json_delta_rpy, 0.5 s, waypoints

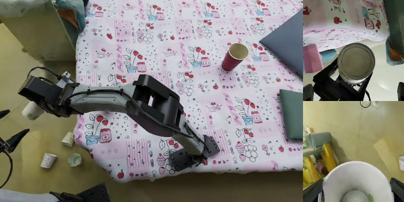R 381 225 559, 57 45 -69, -51 -46 -72, 72. L 328 331 559, 48 -80 -36, 88 43 22, 91. Camera 5 19 1161, 35 -23 -91, -39 -92 8

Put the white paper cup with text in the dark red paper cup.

{"right": {"position": {"x": 15.9, "y": -51.0, "z": 56.1}, "rotation": {"roll": -5.2, "pitch": -2.2, "yaw": -4.0}, "grip": 0.71}, "left": {"position": {"x": -5.1, "y": 33.6, "z": -66.7}, "rotation": {"roll": 1.9, "pitch": 2.6, "yaw": -0.4}, "grip": 0.94}}
